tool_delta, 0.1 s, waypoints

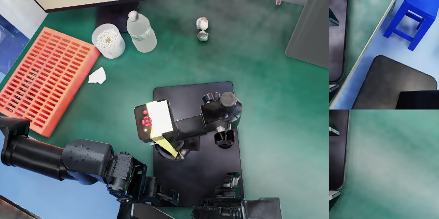R 52 827 27, 29 92 27, 5 27 -96, 82. L -160 823 3, 34 89 -30, -93 36 -1, 84. Camera 850, -18 93 33, 98 19 0

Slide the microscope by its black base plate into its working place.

R504489499503500499498 L499485499504499500496
